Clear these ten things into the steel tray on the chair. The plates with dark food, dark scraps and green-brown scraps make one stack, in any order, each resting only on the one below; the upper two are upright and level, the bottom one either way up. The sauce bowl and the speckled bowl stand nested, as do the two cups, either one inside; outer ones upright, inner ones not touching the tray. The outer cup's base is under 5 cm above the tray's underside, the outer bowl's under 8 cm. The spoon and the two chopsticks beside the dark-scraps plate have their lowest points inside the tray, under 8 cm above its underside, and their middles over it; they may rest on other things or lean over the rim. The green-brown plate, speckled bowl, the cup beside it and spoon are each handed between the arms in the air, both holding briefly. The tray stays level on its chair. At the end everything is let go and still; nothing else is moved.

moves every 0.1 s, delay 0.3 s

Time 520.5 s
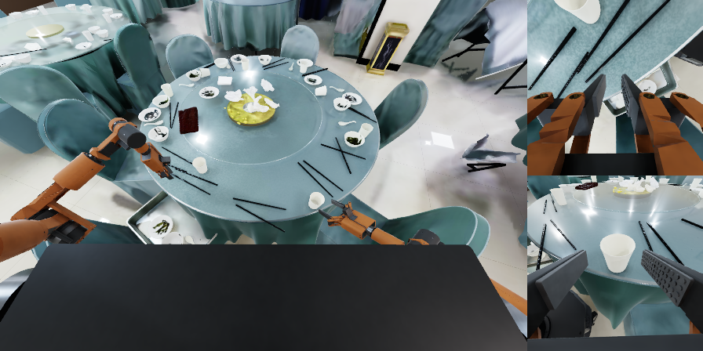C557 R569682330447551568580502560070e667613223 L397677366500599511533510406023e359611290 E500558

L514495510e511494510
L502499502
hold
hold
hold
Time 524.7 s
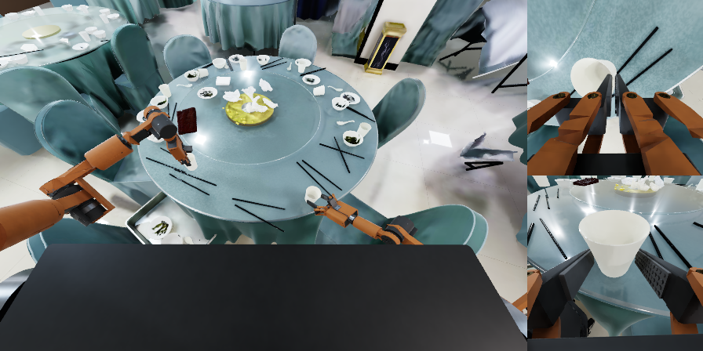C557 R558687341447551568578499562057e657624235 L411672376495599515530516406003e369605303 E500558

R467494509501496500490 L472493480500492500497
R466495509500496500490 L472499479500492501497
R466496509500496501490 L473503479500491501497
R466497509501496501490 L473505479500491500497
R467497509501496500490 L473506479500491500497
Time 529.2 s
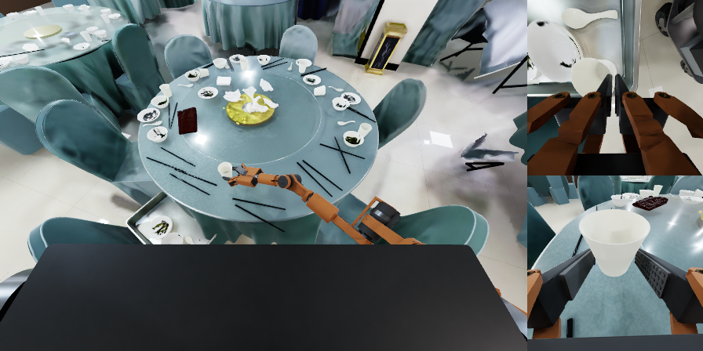C557 R457682371424549542548499588056e579633285 L391758276486599510573517433003e358633221 E500558

L500506501
L500505501
L500505500
L500505500
L500505501
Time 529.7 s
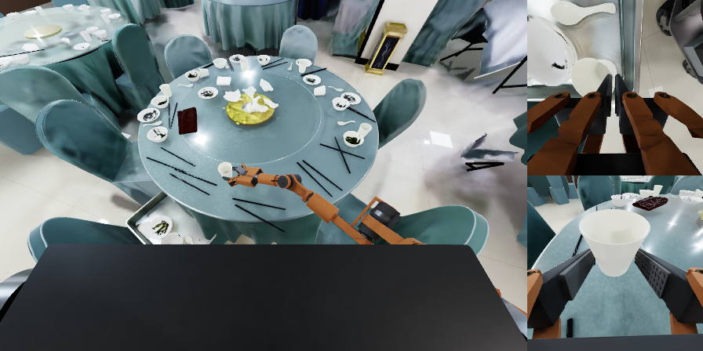C557 R457682371424549542548499588056e579633285 L391763276486599510573517433003e361635222 E500558

L500505501
L500503500
hold
hold
hold
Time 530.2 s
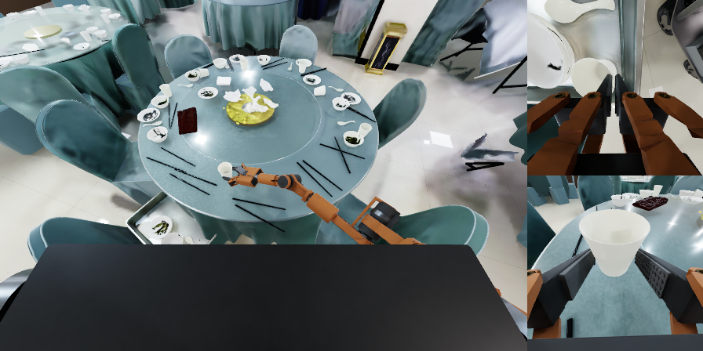C557 R457682371424549542548499588056e579633285 L391766276486599510573517433003e362635222 E500558

hold
L500500500500499500516
L501500500500499500516
L501500500500500500514
hold
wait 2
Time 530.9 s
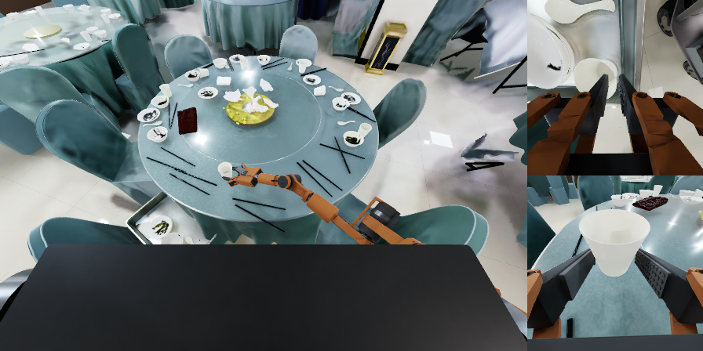C557 R457682371424549542548499588056e579633285 L391766277486599510573517434017e362635222 E500558

hold
L502486499
L503471498
L500458500
L498449502
L492452514500506501506
L486457525499513500506
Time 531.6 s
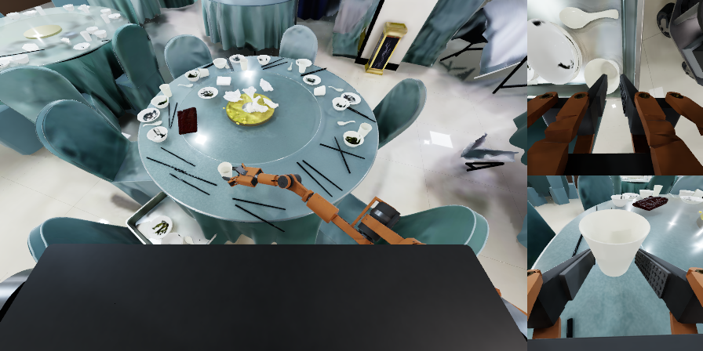C557 R457682371424549542548499588056e579633285 L391757277486598511573518434018e358633222 E500558

L482461533499514500505
L481464537500514500500
L482464538500515500500
L481464539500515500500
L481464539500515500500
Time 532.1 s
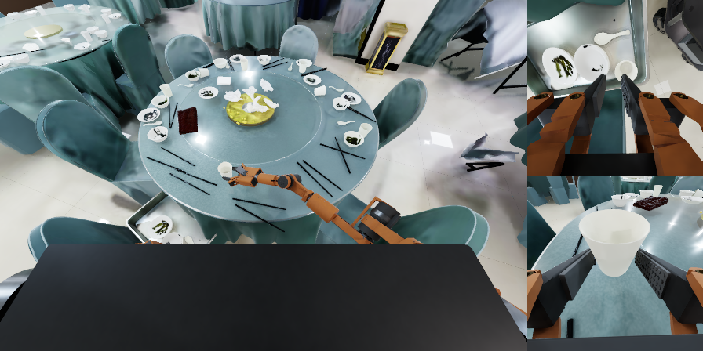C557 R457682371424549542548499588056e579633285 L385733288488599512560517422023e343621230 E500558

L481464538500514500500
L481464539500514500500
L481464539500515500500e481456532
L482463539500514500500e483456530
L481462540501514500500
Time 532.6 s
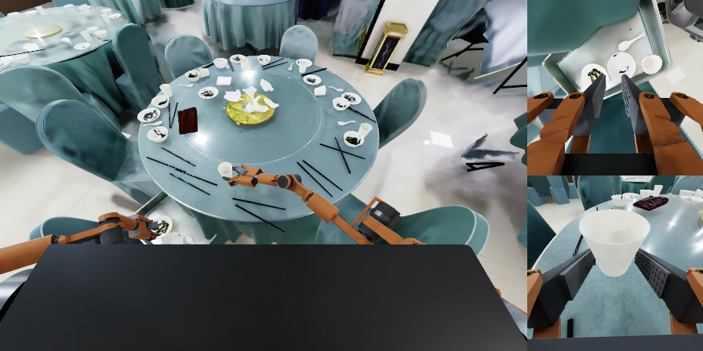C557 R457682371424549542548499588056e579633285 L374712311492599514532516407023e329602249 E500558

L481463540501514499500
L481463539500514499500
L486471530500510500500
L491480521500507500500
L497491510500504500500
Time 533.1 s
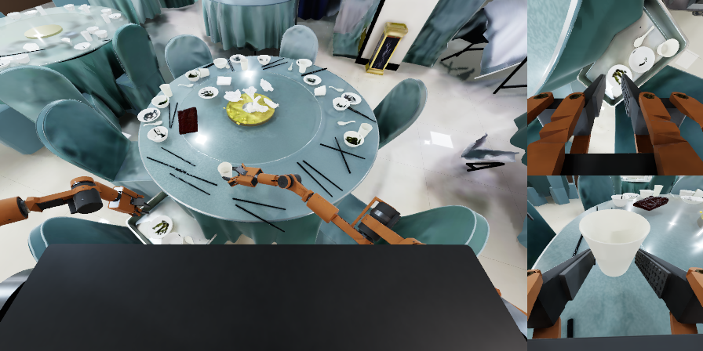C557 R457682371424549542548499588056e579633285 L366694329498599515506516401023e322584261 E500558

L500498503
hold
hold
hold
L505501502e502504502
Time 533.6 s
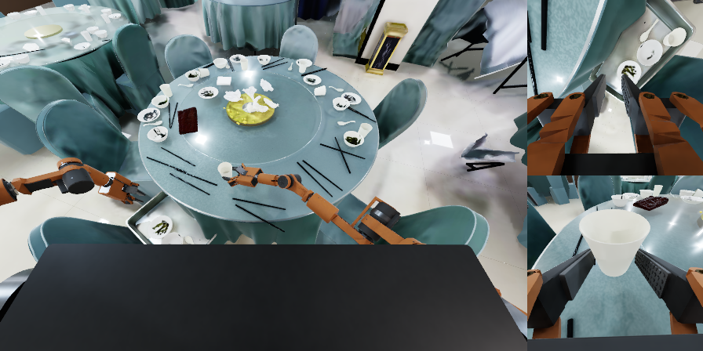C557 R457682371424549542548499588056e579633285 L363686337499599516496516401023e322579265 E500558

L520503507499501498500e508514509
L541504514498503496500e517526520
L562502521498506495500e527534531
L579496527498509495500e538536542
L592486531499511496500e549532552
L599475532500514497500e559524558
L600465530501517499500e565514560
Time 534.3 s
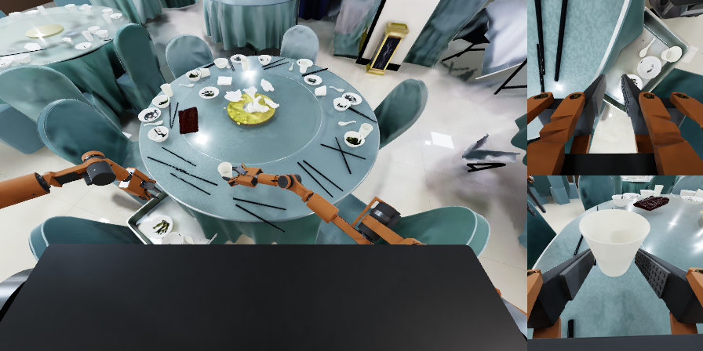C557 R457682371424549542548499588056e579633285 L383688344505599513491513401023e332589275 E500558

L595458526502517501500e569502558
L586454520503516502500e566492551
L570456514503514503500e559487541
L551464508503511503500e546486529
L530478504502507502500e527490516
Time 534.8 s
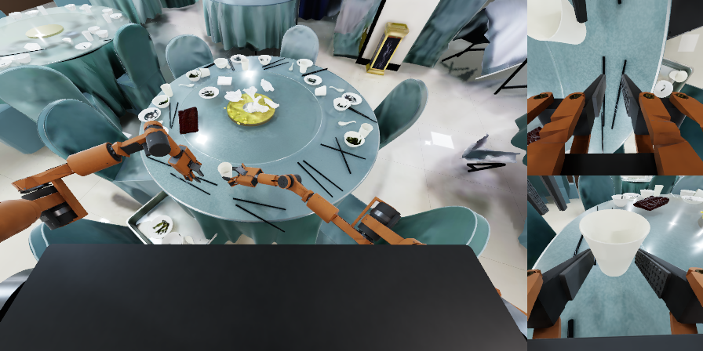C557 R457682371424549542548499588056e579633285 L434672358510599511464513408023e362598304 E500558

L511492502501503501500e510496506
L502498500
hold
hold
hold
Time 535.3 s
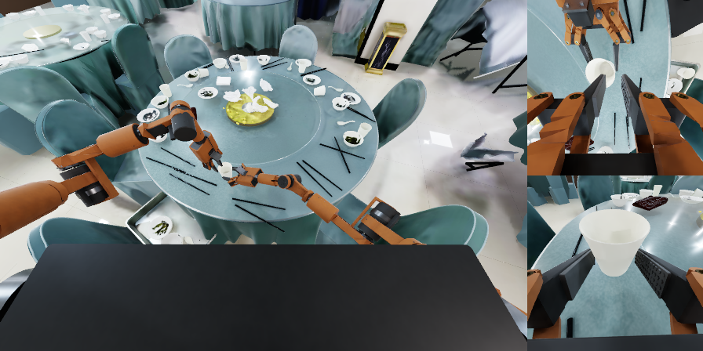C557 R457682371424549542548499588056e579633285 L452659362508599513451515414023e380594316 E500558

L500512503
L500522504
L499520503e509526489
L500515502e512529487
L502514500
L501512501
L500508501e510519490
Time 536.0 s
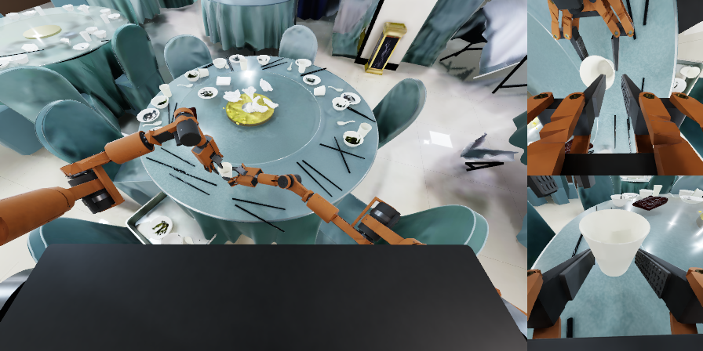C557 R457682371424549542548499588056e579633285 L452666363507599513450515415023e382600313 E500558

L501506501e514522488
L502507499
L501506500
L500505501
L500505501e510514492
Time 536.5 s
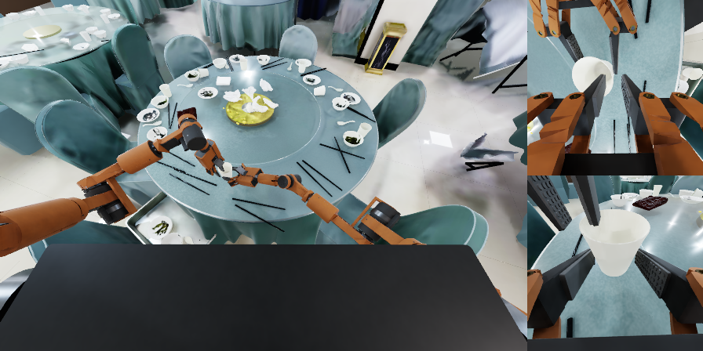C557 R457682371424549542548499588056e579633285 L452671363507599513450515414023e387609308 E500558

L500505500e512516490
L502505499
L501502500
hold
L500500500500500500477
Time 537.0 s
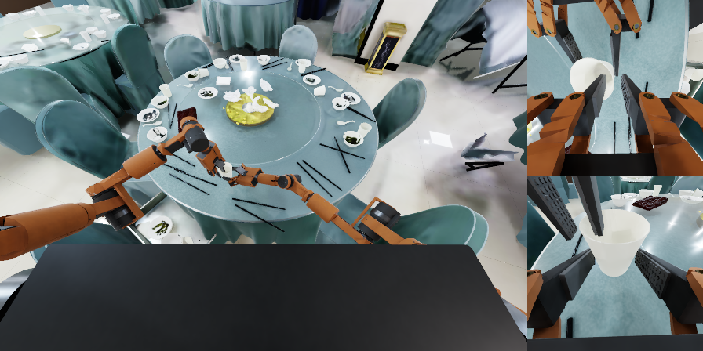C557 R457682371424549542548499588056e579633285 L453674364507599513450515414023e390613306 E500558

L500500500500500500477
L500500500500500500488
hold
hold
hold
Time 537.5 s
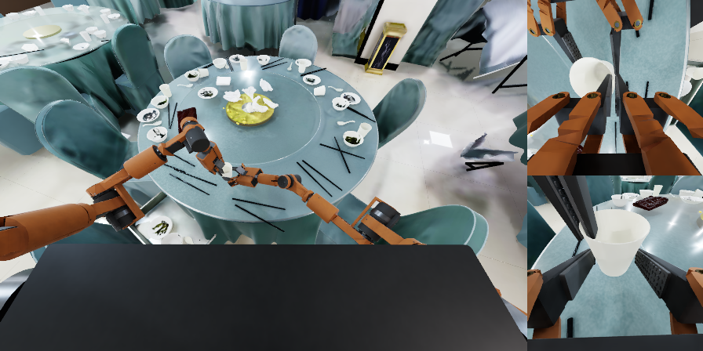C557 R457682370424549542548499588056e579633285 L453674364507599513449515415004e390613306 E500558

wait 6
R500500500500500500517
R500500500500500500517
R500500501500500500514
R500501500500500500505
hold
hold
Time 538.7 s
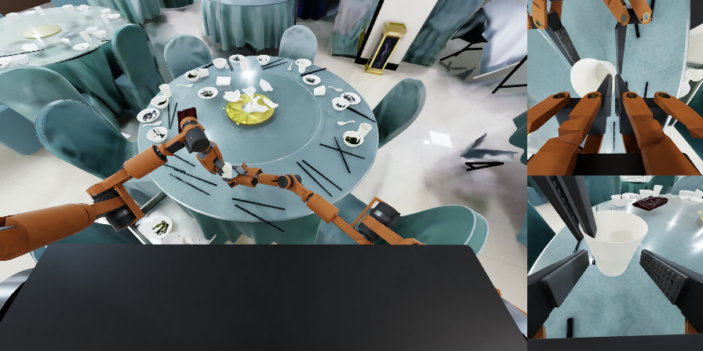C557 R457682371424549542548499588069e579633284 L452674364507599513451515414003e390613306 E500558

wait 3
R517487490
R534473480
R531475486
R519478492
R508488497
R502498500
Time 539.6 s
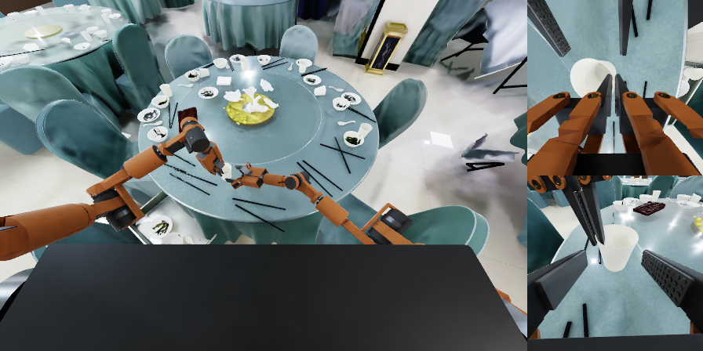C557 R464674365423548542548500588071e587636281 L452674364507599512450514415003e390613306 E500558

hold
hold
L497500501500498499497e499502498
L489501504500493498497e495506493
L477502507500486497497e492511488
L464503509500479496497e488515482
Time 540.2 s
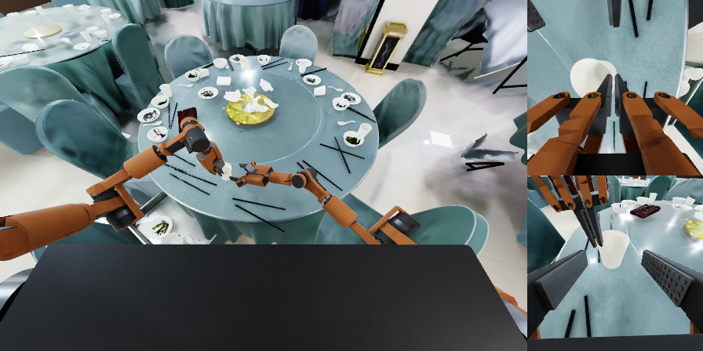C557 R468669365424548543548499588071e591637280 L452674364507599513451514414003e389614305 E500558

L451504509500474496497e485518476
L438506507501470496497e483520471
L426508502501466496497e482521467
L417509496500464498497e482519465
L412509489500464499497e483517465
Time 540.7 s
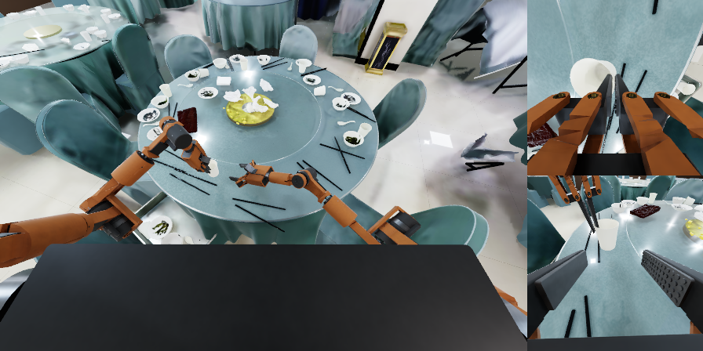C557 R468669365424548543548499588071e591637280 L433675369509598516487517402003e384620296 E500558

L410507482501466500497e484516463
L413506476501467502497e485513465
L421504473501470502497e487510468
L434501473501476502497e490508473
L451500478501483502497e493505480
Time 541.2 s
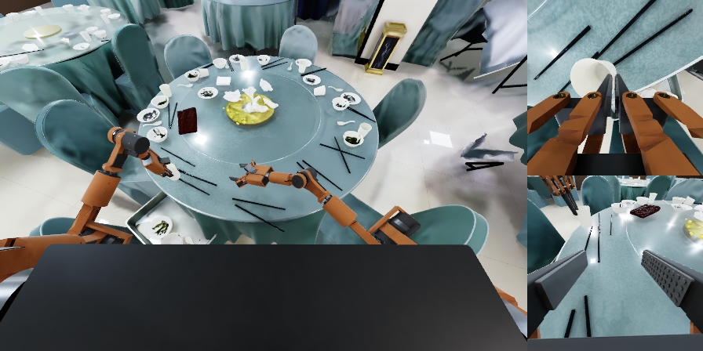C557 R468669365424548543548499588071e591637280 L387679363498598521552519417003e375629278 E500558

L472501486501490502497e496503488
L490501494500496501497e499501495
hold
hold
hold
